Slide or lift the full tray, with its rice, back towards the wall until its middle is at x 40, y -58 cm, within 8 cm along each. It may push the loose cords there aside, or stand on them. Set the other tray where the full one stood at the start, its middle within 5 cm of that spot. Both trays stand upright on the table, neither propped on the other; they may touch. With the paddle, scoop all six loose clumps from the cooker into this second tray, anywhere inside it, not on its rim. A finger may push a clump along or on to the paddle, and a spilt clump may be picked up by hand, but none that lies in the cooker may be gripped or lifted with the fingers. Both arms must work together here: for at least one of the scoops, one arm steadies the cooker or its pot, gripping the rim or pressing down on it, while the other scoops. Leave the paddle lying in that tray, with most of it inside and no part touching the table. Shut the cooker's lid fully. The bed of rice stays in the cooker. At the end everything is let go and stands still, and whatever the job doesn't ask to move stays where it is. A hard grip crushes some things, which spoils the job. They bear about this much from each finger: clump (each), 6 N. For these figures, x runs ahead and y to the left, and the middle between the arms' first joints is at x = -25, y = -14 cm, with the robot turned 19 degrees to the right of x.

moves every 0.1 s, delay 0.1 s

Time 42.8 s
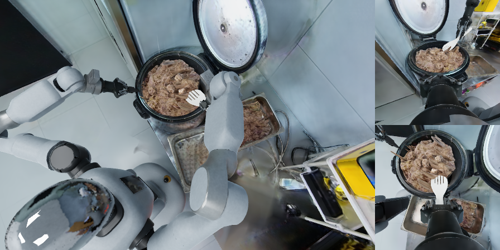C574 R523727336489598516581500559036e522623239 L443735358575564517521501402000e315686290

R495509509504500501490 L498505499
R494509507504499502490 L497505499
R494509507504499502490 L497505499
R494510508505499502490 L498505499
R493510507506499503490 L498505499
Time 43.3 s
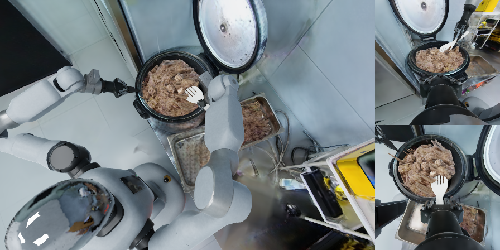C574 R520732342486596524580496560036e526626239 L443735358575564517521501402000e315686290

R493510506506499503490 L497505499
R492508506505499503490 L498505499
R491507506504499502490e512508497 L498505499
R491504507503499501490e509507499 L497505499
R489501508503498501490 L498505499
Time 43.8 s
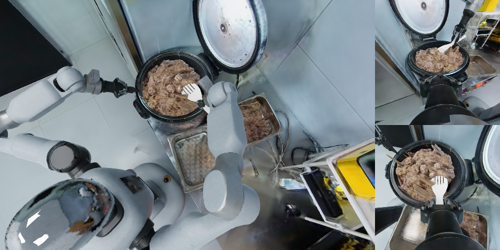C574 R519735345484593532580494559036e530629238 L443735358575564517521501402000e315686290

R489500506500500505490 L498505499
R489500504497502509490 L497505499
R490501503496503511490 L498505499
R490502503496503511490 L498505499
R490502502496503511490 L498505499
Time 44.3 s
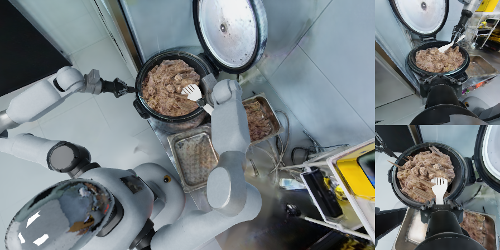C574 R518735345475593528583506555036e533633240 L443735358575564517521501402000e315686290

R491503501496503511490 L498505499
R491504500496503512490 L498505499
R491504499497503512490 L497505499
R492502498498502512490 L497505499
R492501496499501512490 L498505499
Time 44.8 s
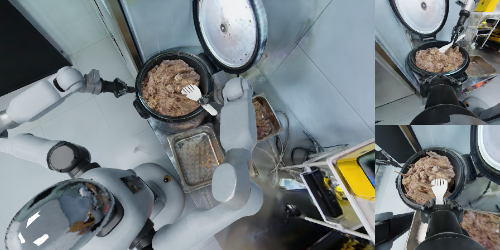C574 R518734346462589526584521549036e536637241 L443735358575564517521501402000e315686290

R494497494501501510490 L498505499
R496492492502500508490 L497505499
R500487490503499504490e504492487 L498505499
R503483491505499502490e501487484 L498505499
R507482490505499500490 L497505499
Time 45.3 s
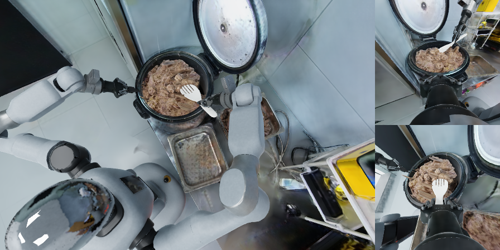C574 R518731343452583529581530550036e540639237 L443735358575564517521501402000e315686290

R510484489505499499490 L497505499
R506491493503500499490 L498505499
R503497497 L498505499
L497505499
L497505499
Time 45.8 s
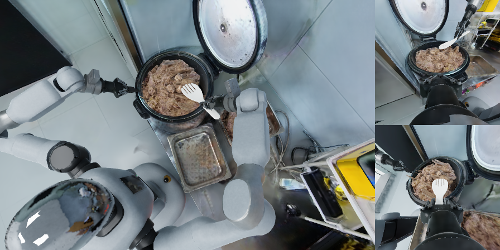C574 R520726340452581533581527552036e541635232 L443735358575564517520501402000e315686290

L498505499
L498505499
L497505499
L497505499
L498505499
L498505499
L497505499
L497505499
L498505499
R501497498498498494490 L498505499
R502494496496496489490 L497505499
R499490498496494487490 L497505499
R501492498495495487490 L498505499
R501492497495495486490 L498505499
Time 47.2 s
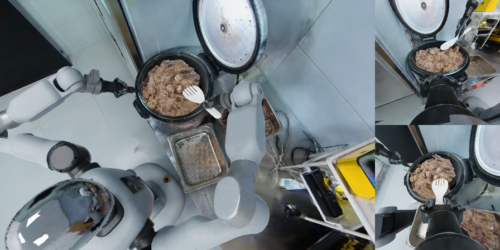C574 R521724338463589526582517555036e535630234 L443735358575564517520501402000e315686290

R501491497496495486490 L497505499
R500494499498497492490 L497505499
L498505499
L498505499
L497505499
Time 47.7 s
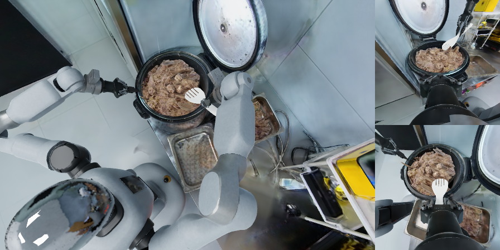C574 R522721337476595521581508558036e527625237 L443735358575564517520501402000e315686290

L497505499
L498505499
L498505499
L498505499
L497505499
L497505499
L498505499
L498505499
L497505499
R503502505501492501490 L497505499
R507505509502484503490 L498505499
R511507512502483503490 L498505499
R512506513503484503490 L497505499
R508507513503486502490e516530515 L497505499
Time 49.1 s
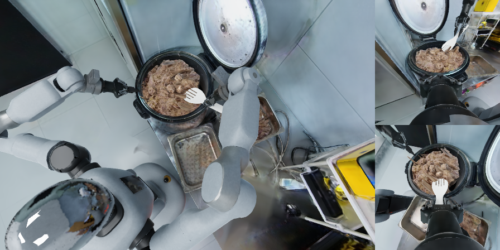C574 R524723340468593516565509575036e529632242 L443735358575564517520501402000e315686290

R507510512502489502490e517531512 L498505499
R498509512503493504490 L498505499
R499511510502496502490 L498505499
R496510509502498502490 L498505499
R494509509503500503490e511515500 L497505499
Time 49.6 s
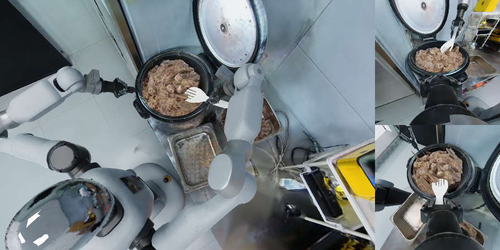C574 R525729345463592513553509585036e534643248 L443735358575564517520501402000e315686290

R494507506505503502490e517509488 L497505499
R491505502506505503490 L498505499
R489505497506507502490 L498505499
R488505495506510502490 L497505499
R487504493505510502490 L497505499
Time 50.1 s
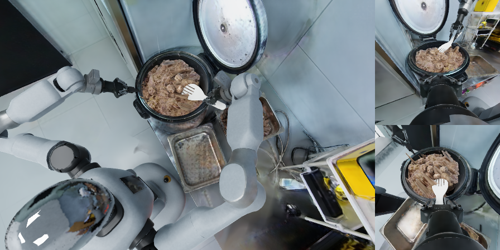C574 R523733347463589526561502579036e541645241 L443735358575564517520501402000e315686290

R486503492504510502490e517499472 L498505499
R485502493504511502490e514499475 L498505499
R485502494504511502490 L498505499
R485501494503510501490 L497505499
R484501495503511501490 L497505499
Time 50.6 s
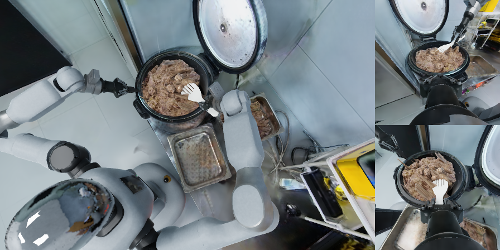C574 R518735345468586540577498564036e548643229 L443735358575564517520501402000e315686290

R483500495502511500490e495484490 L498505499
R484500495502510500490e489479494 L498505499
R491499496501505499490 L498505499
R492500496501506500490 L498505499
R492500498501509500490 L497505499
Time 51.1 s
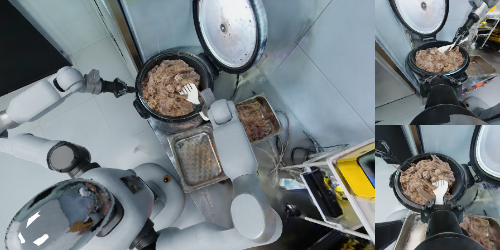C574 R513736344476584548587497549035e546637225 L443735358575564517520501402000e315686290

R491500497501508499490e487482499 L497505499
R494499498501504499490e484480502 L498505499
R497500498501503498490 L498505499
R497501498501506500490 L497505499
R495501497501507500490 L497505499
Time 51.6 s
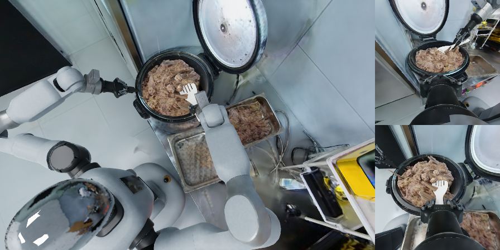C574 R510736343482584552592495538035e543632225 L443735358575564517520501402000e315686290

R494500498501506499490e491489500 L498505499
R495499498501505499490e490489501 L498505499
R498499499 L497505499
L497505499
L498505499
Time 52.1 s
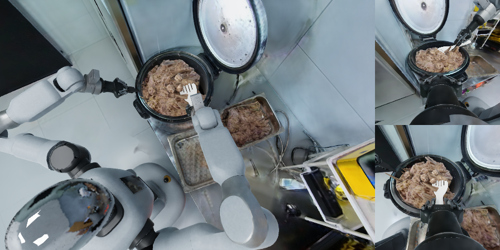C574 R509736342487583554595495530035e540630225 L443735358575564517520501402000e315686290

L498505499
L497505499
L497505499
L498505499
L498505499
L497505499
L497505499
L498505499
L498505499
L497505499
R502501500501495501490 L497505499
R504502500501490502490 L498505499
R505501499499496507490 L498505499
R505500499496502511490 L498505499
R506499498497503512490 L498505499
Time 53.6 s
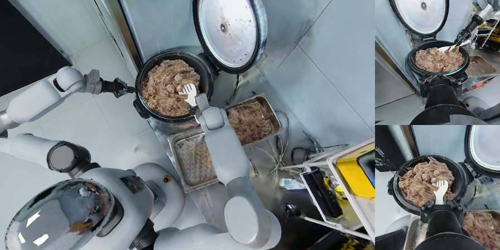C574 R509736342479582552593500537035e543632223 L443735358575564517520501402000e315686290

R507498498499503512490e506505495 L498505499
R509498496501501511490e507505493 L497505499
R512498495502499510490 L497505499
R513493495502498507490 L498505499
R513489496502498503490 L498505499
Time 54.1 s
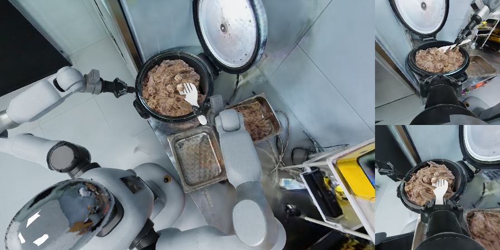C574 R512735340463577553591518537035e547635220 L443735358575564517520501402000e315686290

R512484496502497502490 L498505499
R512481497502496501490e496492494 L497505499
R514481498502496501490e494490496 L497505499
R513482498502496500490 L498505499
R510490499 L498505499
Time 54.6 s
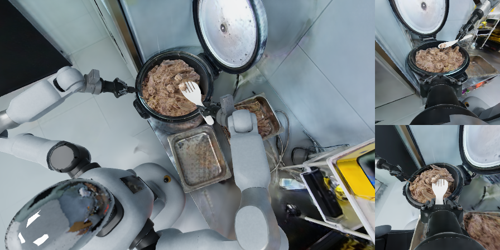C574 R517727338457574552587520545035e547634217 L443735358575564517520501402000e315686290

R505495500 L497505499
L497505499
L498505499
L498505499
L498505499
L498505499
L497505499
L497505499
L498505499
L498505499
L497505499
L497505499
R506496487500498500490 L498505499
R512491475500497500490 L498505499
R517490470500497500490 L497505499
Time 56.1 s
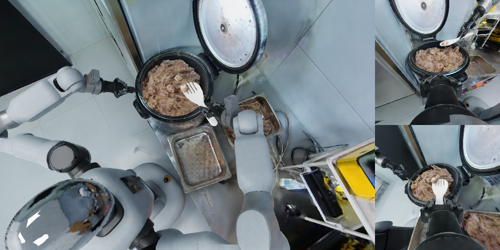C574 R521724334455574551586519547035e548633213 L443735358575564517520501402000e315686290

R515492469500496500490 L498505499
R511495476 L498505499
R511497476500497500490e498495483 L497505499
R512498470500495499490e498495481 L497505499
R517499468500496499490 L498505499
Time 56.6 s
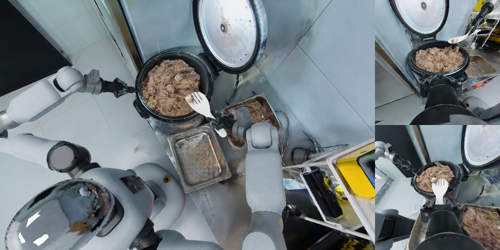C574 R528721320452574548583519553035e549631202 L443735358575564517520501402000e315686290

R515498468500496500490 L498505499
R515499468499496499490 L497505499
R515499468500497499490 L497505499
R509499480 L498505499
R510500479500497500490 L498505499
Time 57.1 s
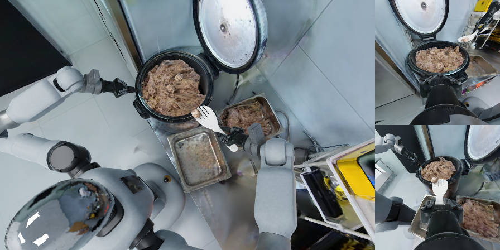C574 R536720304451575544579518558035e549631190 L443735358575564517520501402000e315686290

R511500472499495499490 L497505499
R518499469500497499490 L497505499
R511498482 L498505499
R509508483499498499490 L498505499
R510516477499496498490 L498505499
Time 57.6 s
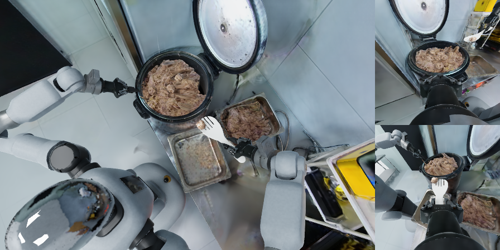C574 R542720292449576541576517563035e549633183 L443735358575564517520501402000e315686290

R509513482 L498505499
R502520492499499499490 L497505499
R499530496498498498490 L497505499
R498535495497499499490 L498505499
R497535498497499498490 L498505499
